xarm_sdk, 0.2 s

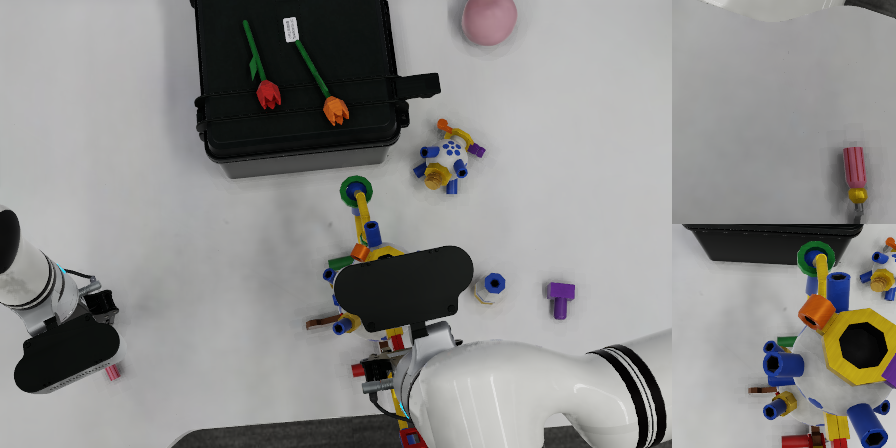R 248 -41 195, 25 4 -97, 16 -99 0, 25. L 314 299 18, -8 -3 -100, -40 92 1, 15. Camera 160 27 977, 27 -1 -96, -5 -100 0
right.set_servo_cartesian([247.5, -40.9, 194.6, -179.8, -14.9, 9.1])
right.set_gripper_position(351)
left.set_servo_cartesian([313.8, 299.2, 17.7, 179.7, -5.1, -156.5])
left.set_gripper_position(209)

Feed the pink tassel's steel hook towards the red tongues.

right.set_servo_cartesian([247.6, -40.7, 194.7, -179.7, -14.9, 9.1])
right.set_gripper_position(361)
left.set_servo_cartesian([314.9, 298.2, 17.6, 179.7, -5.1, -156.4])
left.set_gripper_position(0)
